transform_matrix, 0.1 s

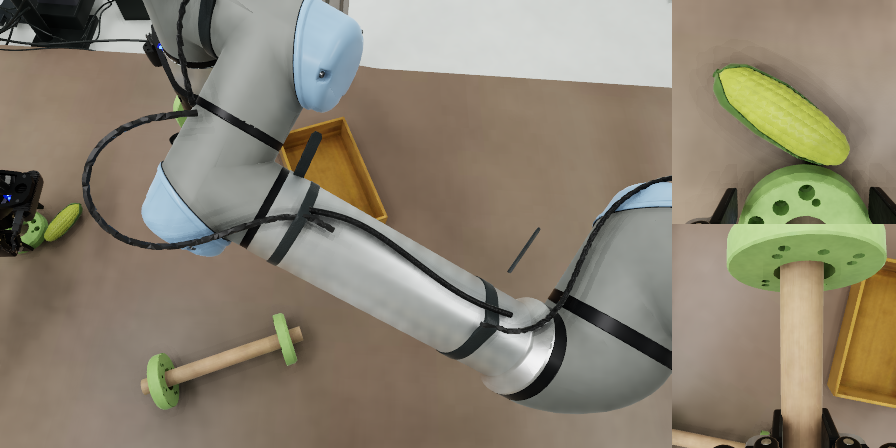R 541 102 310, 0 0 -100, 56 -83 0, 27. L 531 552 14, 0 0 -100, -100 -8 0, 87. Camera 227 -29 834, 39 -2 -92, 4 -100 4
right matrix: 0.827 0.562 0.002 0.541 0.562 -0.827 -0.003 0.102 0.000 0.004 -1.000 0.310; gripper: 0.027
left matrix: 0.075 -0.997 0.004 0.531 -0.997 -0.075 0.000 0.552 0.000 -0.004 -1.000 0.014; gripper: 0.087

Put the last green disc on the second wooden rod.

right matrix: 0.942 0.336 0.000 0.540 0.336 -0.942 -0.003 0.102 -0.001 0.003 -1.000 0.310; gripper: 0.008
left matrix: 0.072 -0.997 0.004 0.530 -0.997 -0.072 0.000 0.553 0.000 -0.004 -1.000 0.009; gripper: 0.088
